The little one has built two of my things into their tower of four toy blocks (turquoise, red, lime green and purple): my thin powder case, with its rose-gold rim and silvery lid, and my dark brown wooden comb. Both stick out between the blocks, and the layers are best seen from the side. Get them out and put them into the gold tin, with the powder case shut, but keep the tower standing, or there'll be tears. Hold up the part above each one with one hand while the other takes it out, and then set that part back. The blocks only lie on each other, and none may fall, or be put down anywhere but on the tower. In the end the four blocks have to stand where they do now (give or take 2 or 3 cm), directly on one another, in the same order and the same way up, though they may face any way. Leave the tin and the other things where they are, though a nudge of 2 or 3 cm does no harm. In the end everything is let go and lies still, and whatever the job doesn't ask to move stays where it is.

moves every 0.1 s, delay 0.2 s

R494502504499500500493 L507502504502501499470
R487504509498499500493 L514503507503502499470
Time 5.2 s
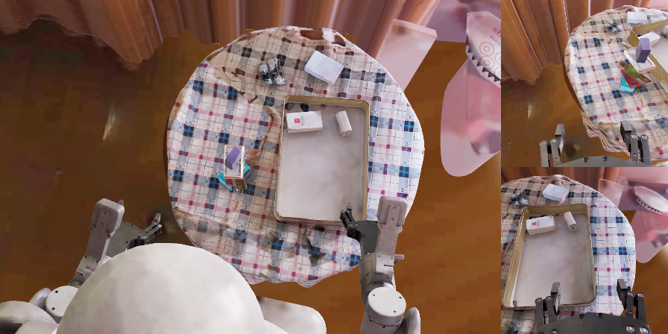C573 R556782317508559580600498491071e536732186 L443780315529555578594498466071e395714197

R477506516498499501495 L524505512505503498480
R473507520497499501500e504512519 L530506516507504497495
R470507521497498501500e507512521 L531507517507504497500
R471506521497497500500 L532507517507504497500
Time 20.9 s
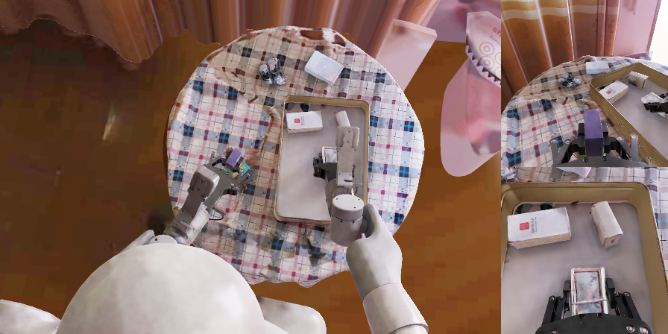C573 R544823356501571571600500498047e562738241 L489795348550524583586500448022e413744236

hold
hold
hold
hold
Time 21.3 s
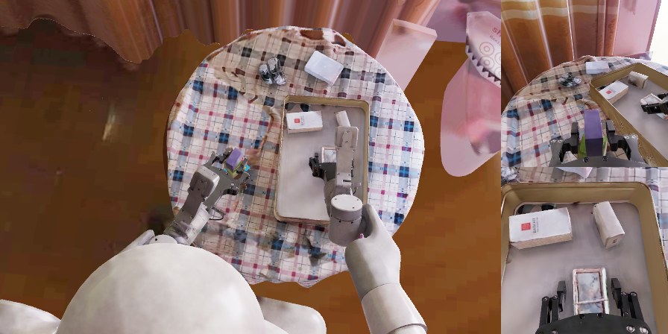C573 R544823356502571571600500497058e562738241 L489795348550524583586500448035e413744236

R501494500 L497498495
R501488500 L494497490
R499475502 L488496481
R498465502 L483495476
R497464502501499500500 L484502482500505500518
R495467501502498500500 L486508490500510500519
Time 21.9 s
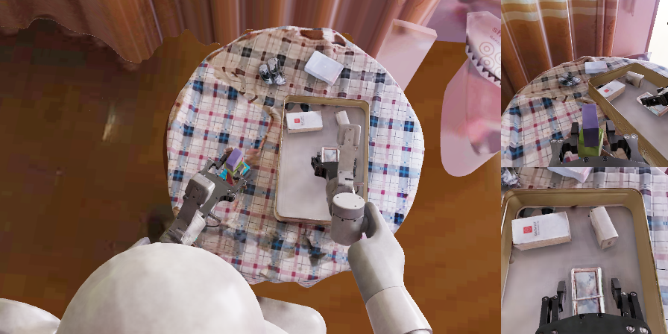C573 R544815355502572570600500497058e565737238 L486793341550524583586500448035e409742233

R483477494502494501494 L486514498500514501512
R472487488502491501494 L487518501500516501500
R477495490501493500490 L489512504501510502500
R476496490501493500493 L491509504501507502500
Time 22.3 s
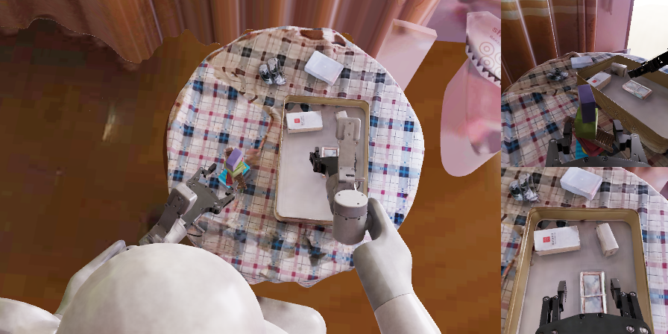C573 R539806353497570571600500504053e569736234 L482798337566523571573499432053e401740235

R471495487501491501500 L494509501500509500500
R466496484501489501500 L493510502500509500500
R477496490501493500500e498501493 L495507502500505501500
R480496492501494501500e497502494 L497504502500502501500
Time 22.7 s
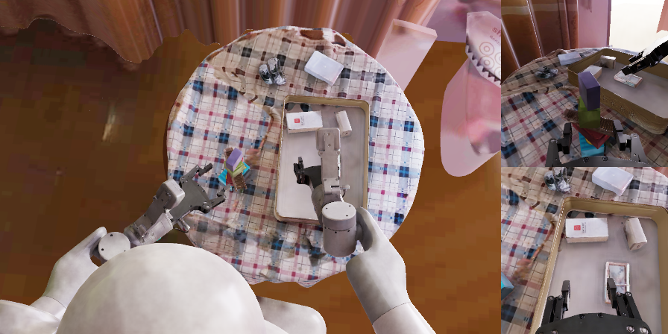C573 R528805347489570571599500516047e570735231 L479801338574523563565500424053e398740241

R479496492501494501500 L499502500
R481496492501494500500 L498501500
R484497493501495501500 L498501500500501500500
R487497495501496501500
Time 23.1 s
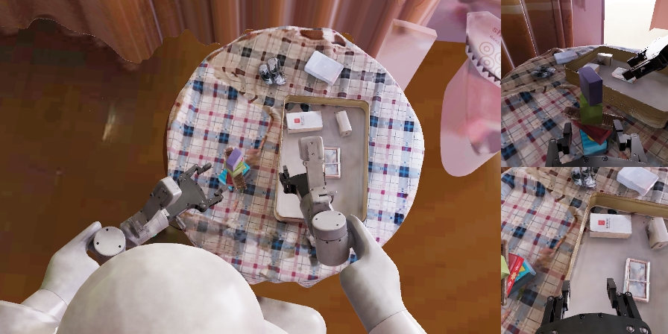C573 R521805344483569570597500524047e570736229 L479802339575524562563500423053e398740243

R489497496501497500500
R490496498
R492497498501498501500
R491497498501497501500
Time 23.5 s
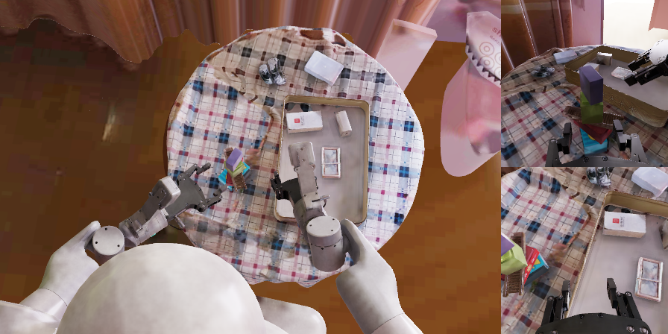C573 R518804341480569570596500527047e570735228 L478802339575524561563500422053e398740244

R491497498
R491496498501497500500
R494497500
R497498501
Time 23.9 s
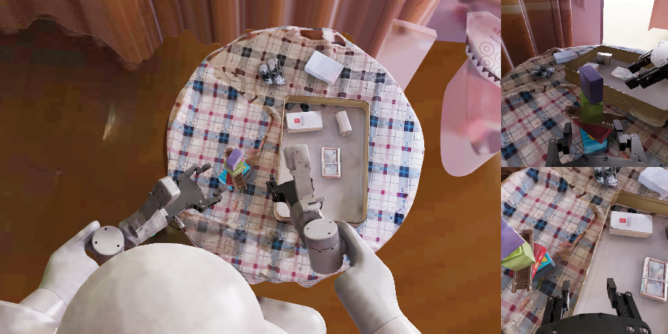C573 R515804340478568569595500530047e570735228 L478803339576524561563500422053e398740244

R498497502
R498498502
R498498502
R498498501
R499499501
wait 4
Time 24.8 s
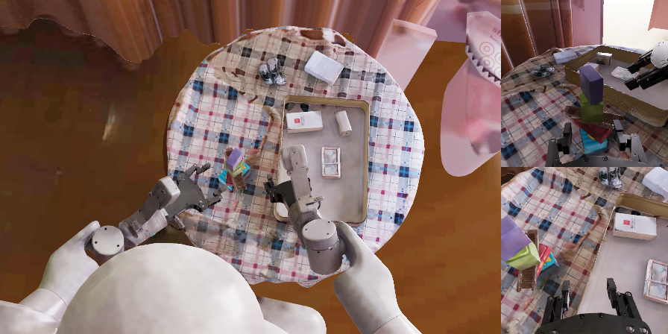C573 R514804340477568570595500531047e571735228 L478803339576524561563500422053e399740244

L506502504
L512504508
L517503511
L515504511
L512503509
L510503507
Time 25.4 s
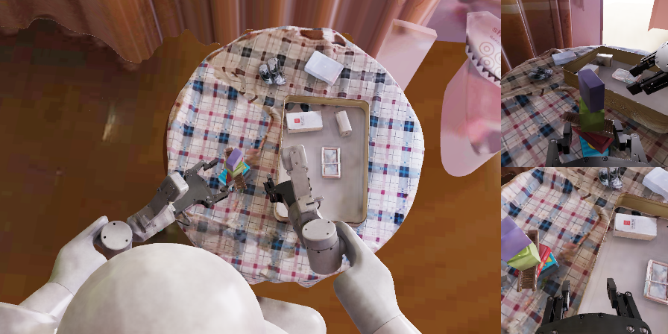C573 R514804340477568570595500531047e571735228 L484804342576524561563500422053e402742247

L508503506
L507502505
L506502505
L506502504
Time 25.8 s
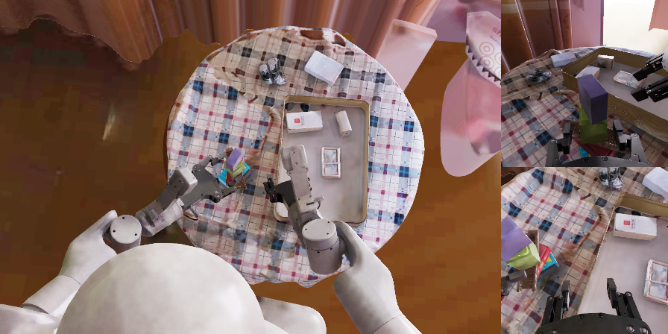C573 R514804340477568570595500531047e571735228 L487805345576524561563500422053e405743250

L507502504
L506502503
L503501502
hold
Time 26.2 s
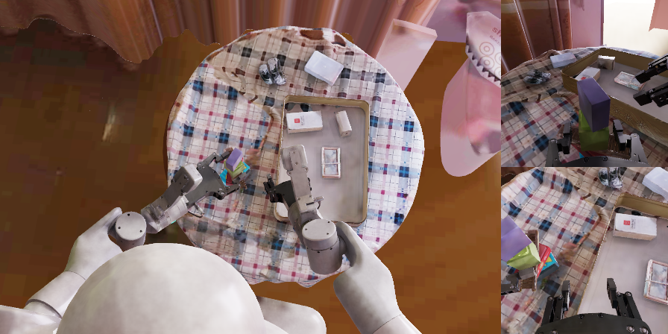C573 R514804340477568570595500531047e571735228 L489806347576524561563500422053e407743251

L501500500499500500494
L501500500499500500494
L501499500500500500488
L501500500500500500488
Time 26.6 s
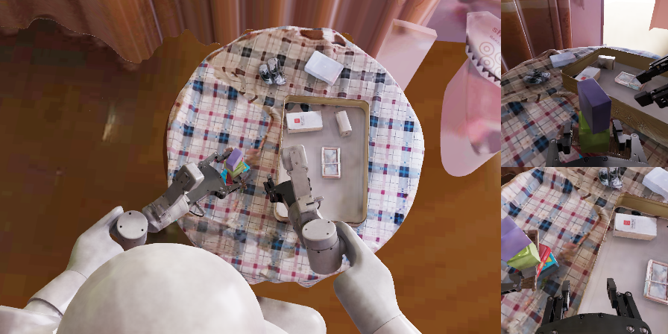C573 R514804340477568570595500531047e571735228 L489806347576524561563500422049e407743252

L501500500500500500488
L500500500500500500488
L500500500500500500488
L500500500500500500488
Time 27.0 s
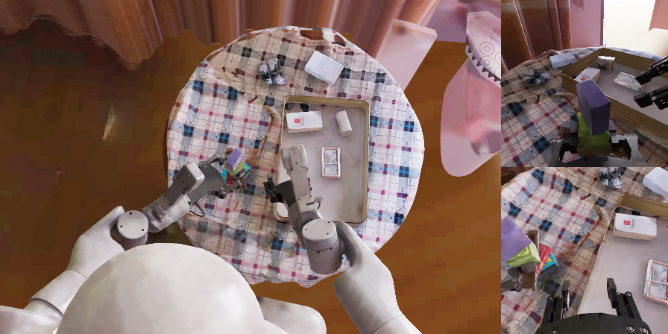C573 R514804340477568570595500531047e571735228 L489806347576524561563500422032e407743252

L500500500500500500488
L500500500500500500494
L500500500500500500494
L500500500500500500494
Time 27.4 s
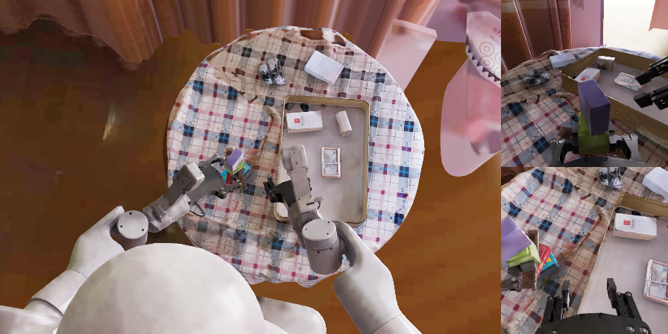C573 R514804340477568570595500531047e571735228 L489806347576524561563500422032e407743252

L500500500500500500504
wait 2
R497499499499500500500 L500497500
R494499498 L500494500
R487499496497501499500 L498490501
R482500493495500499500 L497487501
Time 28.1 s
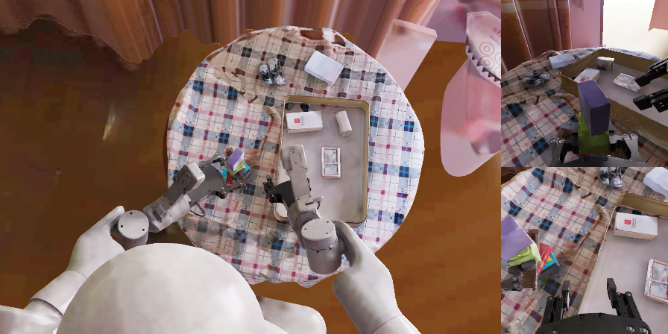C573 R513804340477569569595500531047e569736229 L490804347576524560562500422032e407743251

R476498493494499499500 L492490501
R479498494494500498500 L487495501
R476497494495500499500 L477499501
R479498494496500499500 L473500501
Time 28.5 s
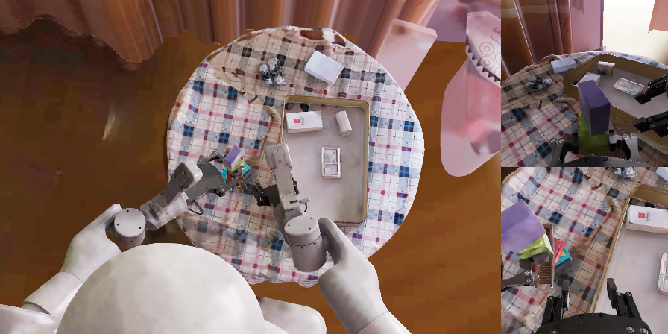C573 R506804337480575563595500531047e565738230 L487801347576524561562500422032e404742250

R486498496 L480500501
R489498496497500500500 L484500501
R490500495496500499500 L484499501
R490498498 L484500501
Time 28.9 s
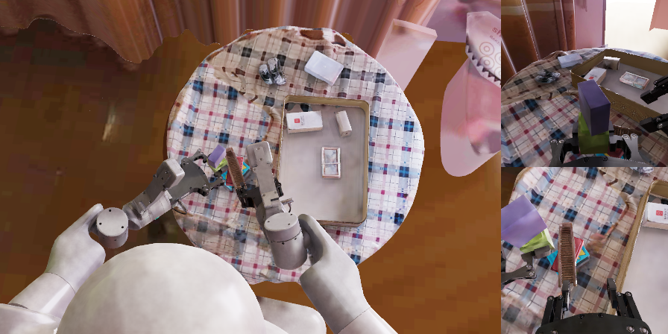C573 R499804334481579559595500531047e560740232 L479801347576524560562500422032e400741249

R492498498498500500500 L487500501
R494500497 L490500501
R497499500 L494500501
R497500499499500499500 L494500500
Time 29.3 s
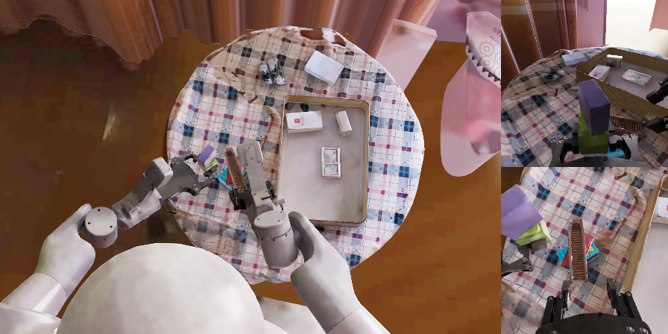C573 R496803333481580557595501531047e557741233 L474801347576524561562500422032e397740249

R496500498 L492499500
R494500498498500499500 L491499501
R495501497 L492499501
R496500499 L494499501
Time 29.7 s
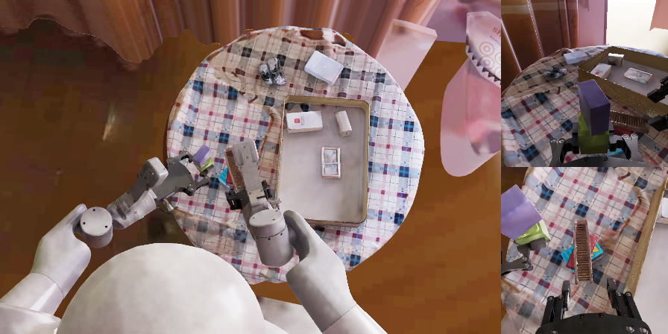C573 R494803333482581555595500532047e556741233 L472801347576524561562500422032e396739249

L496500500
R500501498 L498500500
L498500500
hold
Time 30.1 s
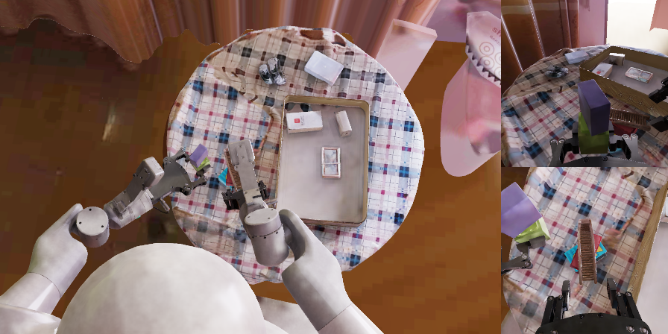C573 R493803333482582555595500531047e554742234 L471801347576524561563500422032e396739249

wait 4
R499505504
R497511508
R496516512
R496516513
R498512510
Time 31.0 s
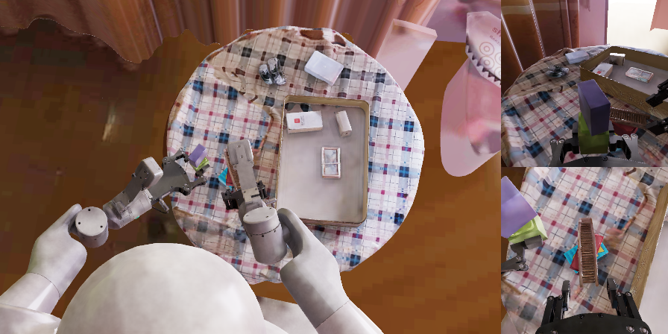C573 R492808335482582555595500531047e553742236 L470801347576524561563500422032e396739249

R499507507
R499504505
R499501503500500500494
R500500502500500500494
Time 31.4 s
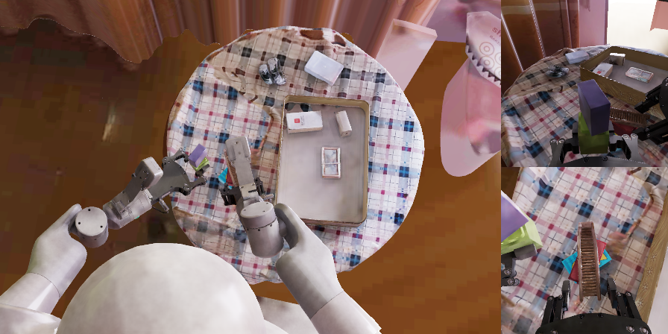C573 R491811337482582555595500531047e551742239 L470801347576524561563500422032e396739249

R500500501500500500488
R500500501500500500488
R500500501500500500488
R500500501500500500488
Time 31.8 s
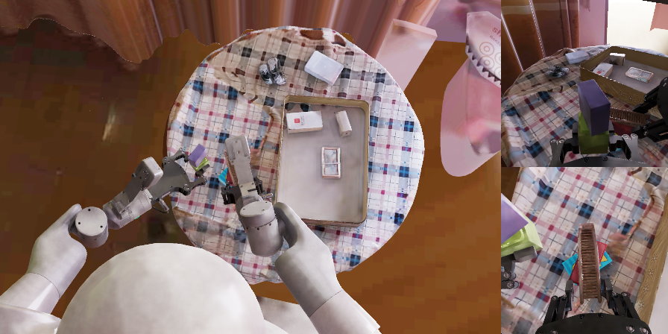C573 R491811338482582555595500531033e551742239 L470801347576524561563500422032e396739249

R500500501500500500488
R500500500500500500488
R500500500500500500494
R500500500500500500494
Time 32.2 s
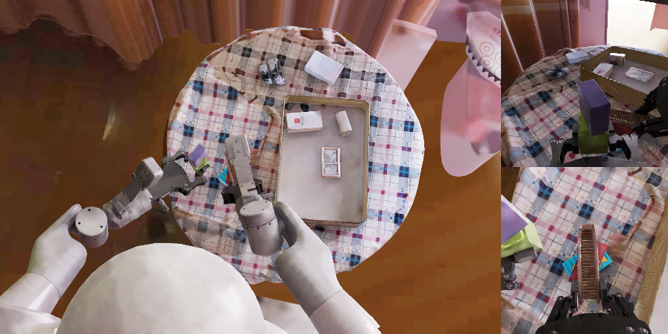C573 R491811338482582555595500531026e551742239 L470801347576524561563500422032e396739249

R501494500500500500494
R501488500500500500504
R501484501
R500484500
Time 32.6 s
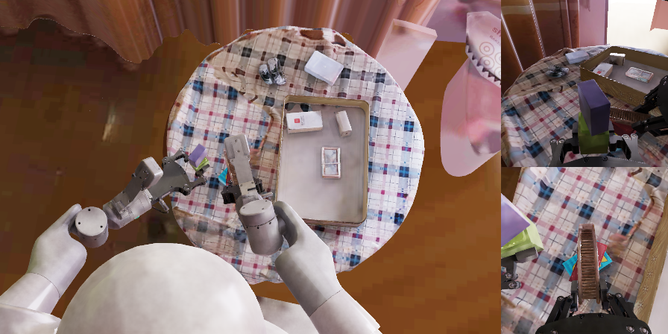C573 R491809338482582554595500532026e551742239 L470801347576524561563500422032e396739249

R500491500
R500497500
hold
hold
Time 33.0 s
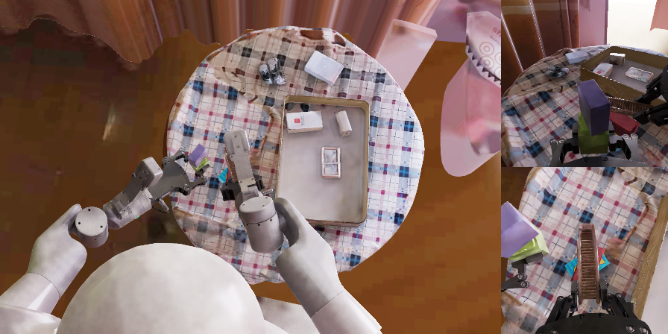C573 R491805338482582555595500532026e552742238 L470801347576524561563500422032e396739249

R509500499500501500500 L503501500
R517500498500503500500 L507501500
R528500497500505500500 L514502500
R533500497500507500500 L519503499
R536500497500508500500 L519503499
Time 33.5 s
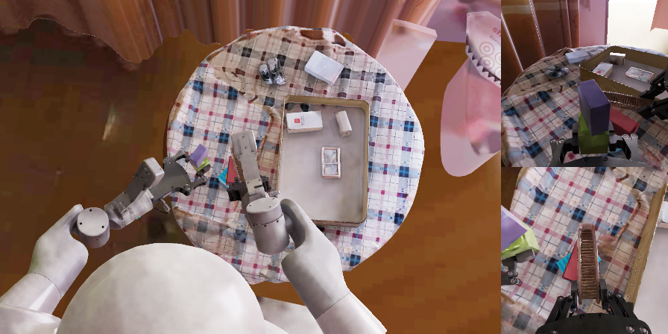C573 R497805337484582555596500528026e554741236 L472801347576524561563500422032e397740249

R535500497500507501500 L520503499
R536500497500507500500 L522504499
R537500497500507500500 L524504499
R523500497500505500500 L517503500
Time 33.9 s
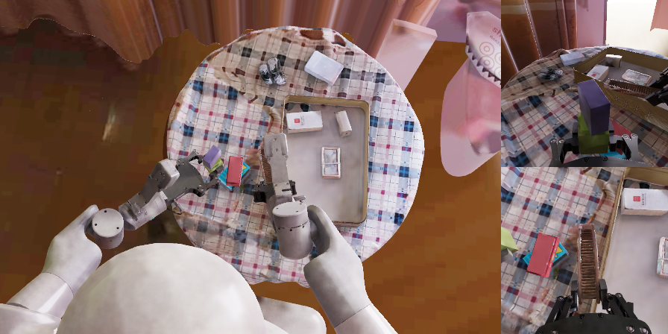C573 R512805336490582556598500518026e559740231 L480803347576524561563500422032e401741250

R523506498500505500500 L513502500
R527512497500505500500 L513503499
R533515496500506499500 L515502499
R522521497500504500500 L511502499
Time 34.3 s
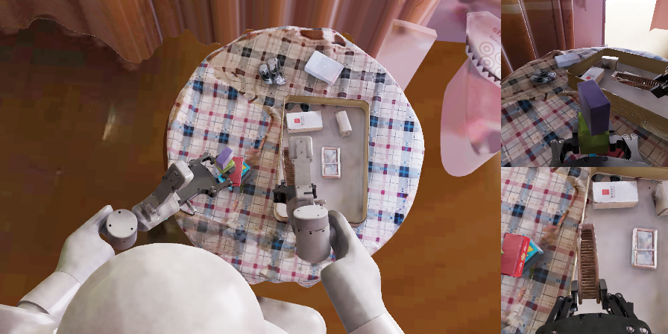C573 R523807336494582557599500510026e562739228 L485804347576524561563500422032e404742251

R511524498 L506502500
R507522498499501500500e494502500 L504502500
R505517499e493503500 L504501500
R502510499 L504500500
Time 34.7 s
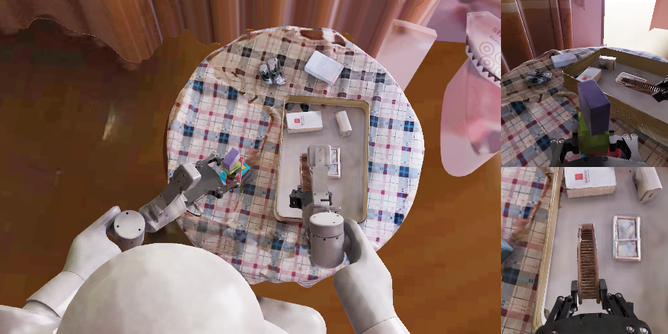C573 R530815335496582557600500507026e563739226 L488805347576524561563500422032e406743251

R501509499 L503501500
R500509501 L503502500
R499509500 L503502500
R499507501 L503502500
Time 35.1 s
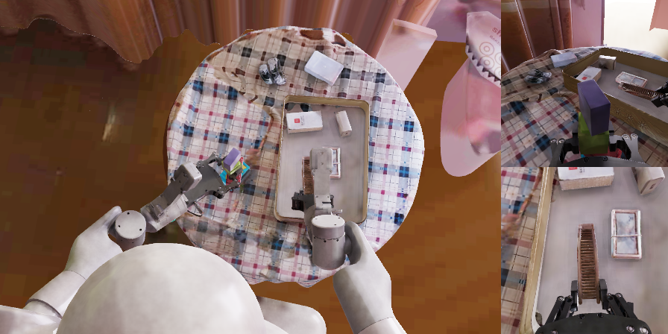C573 R530820335496582557600501506026e562739226 L488806347575524561563500422032e407743252

R499506501 L503502499
R499506501 L503502499
R499504500 L503502499
L503503500
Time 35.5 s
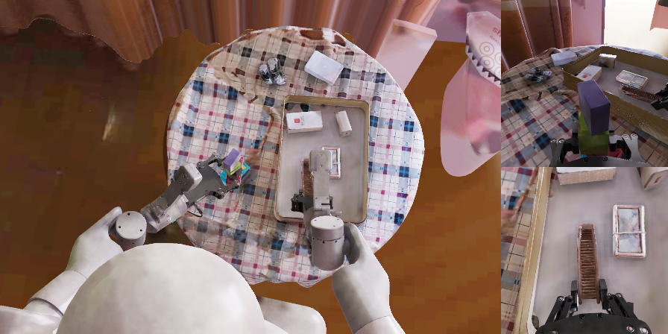C573 R530823335496582557600501506026e561740227 L488807347575524561563500422032e408743252

L503502499
L503500499
L503500499
L503500499
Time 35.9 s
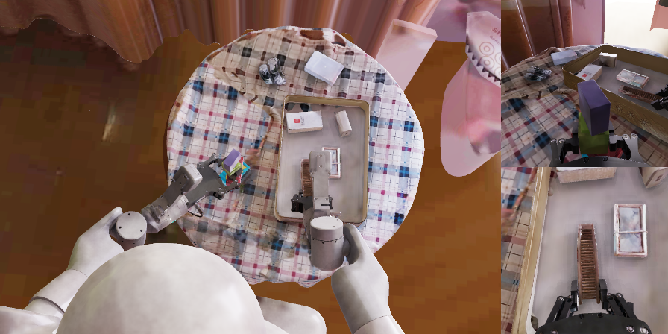C573 R530823335496582557600501506026e561740227 L488808347575524561563500422032e408744253

L503500499
L502500499
hold
hold
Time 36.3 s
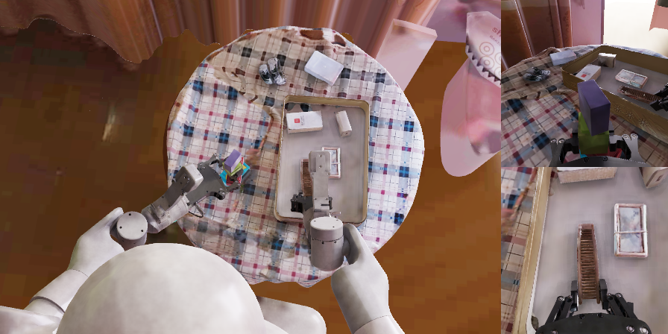C573 R530823335496582557600501506026e561740227 L488808347576524561563500422032e408744253

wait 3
R500500500500501500516 L500500501500499500518
R500500500500501500516 L500500501500499500518
R501500500500500500512 L500500500500500500513
hold
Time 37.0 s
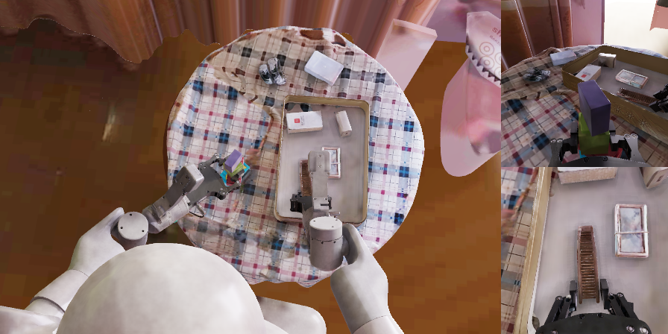C573 R530823335496582557600501506038e561740227 L489808347575524561563500422046e409744253

hold
hold
hold
R500492500 L495498496
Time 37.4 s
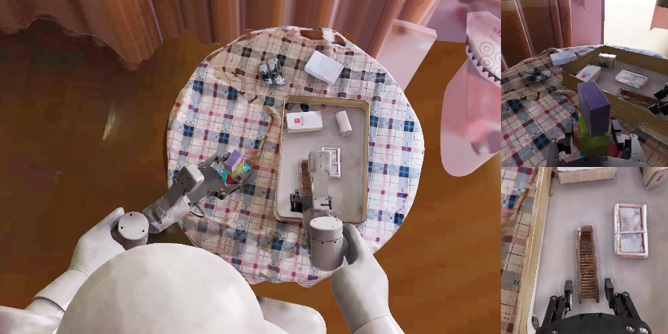C573 R530823335496582557600501506041e561740227 L489808347575524561563500422048e408743252

R500484500 L490497493
R500473501 L485496490
R500466500 L483495488
R500464501 L482495487
R499463500 L487485491
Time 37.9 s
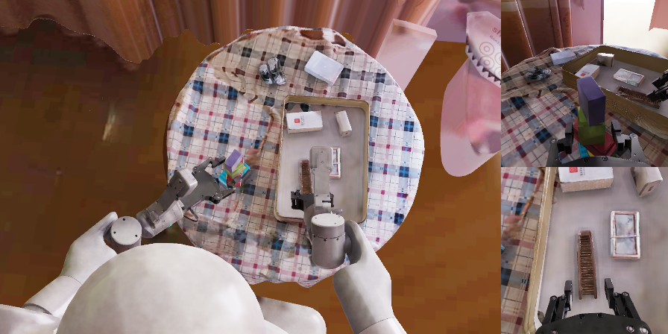C573 R530813335496582557600501506041e563739225 L484806343576524561563500422048e404742248

R499460500 L491475495
R499474501 L495478498
R500490501 L497487499
R500498499 L498491501
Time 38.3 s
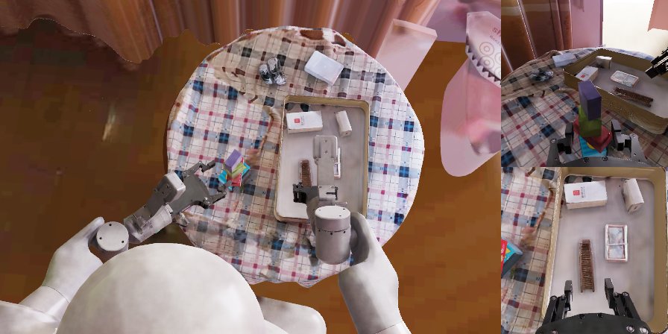C573 R530799335496582557600501506041e564739224 L481799340576524561563500422048e398740244

R500498499 L498492502
R500498499 L498493502
R500498499 L498493501
R500498499 L498493501
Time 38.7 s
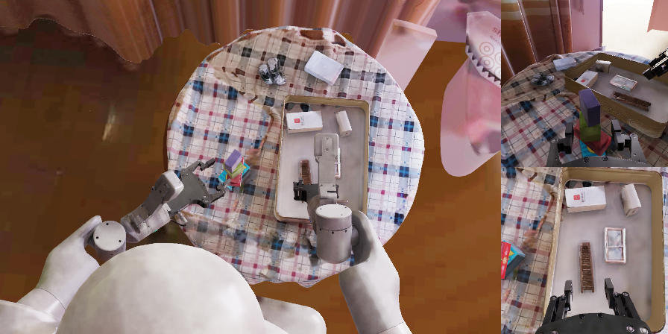C573 R530799335496582557600501506041e564739223 L481796340576524561563500422048e396739242

L499495501
L499498501
L498499501
L498500502
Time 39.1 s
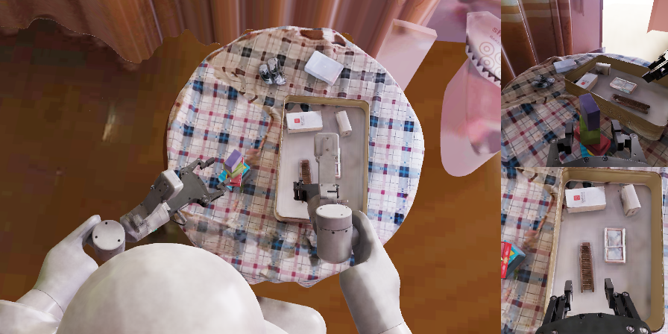C573 R530798335496582557600501506041e564739223 L481794339576524561563500422048e395738242

L498500502
L498499502
L499499501
hold
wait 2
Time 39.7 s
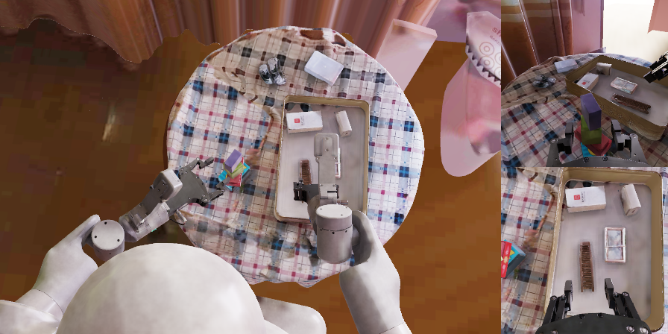C573 R530798335496582557600501506041e564739223 L480794340575524561563500422048e395738242

hold
hold
hold
hold
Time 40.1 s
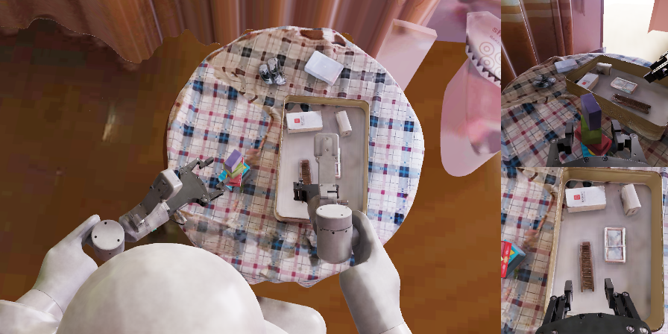C573 R530798335496582557600501506041e564739223 L480794340575524561563500422048e395738242

hold
hold
hold
hold
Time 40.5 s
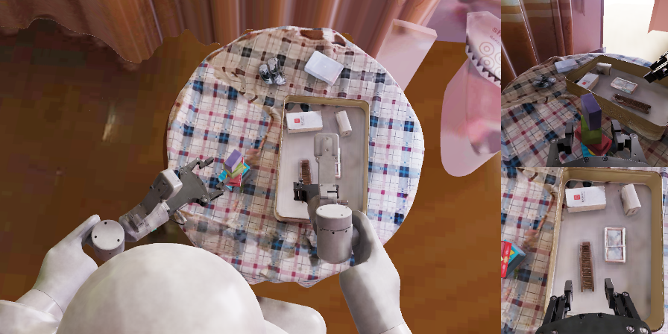C573 R530798335496582557600501506041e564739223 L480794340575524561563500422048e395738242

hold
hold
hold
hold
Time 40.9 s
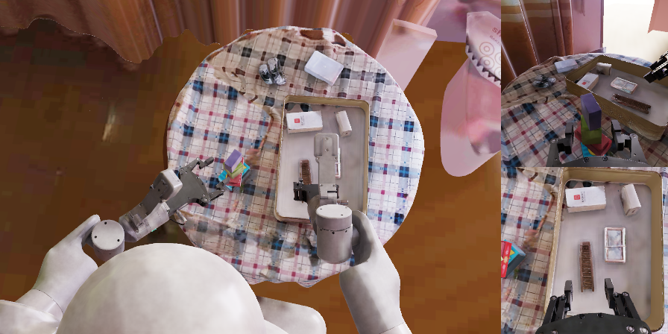C573 R530798335496582557600501506041e564739223 L480794340575524561563500422048e395738242

done
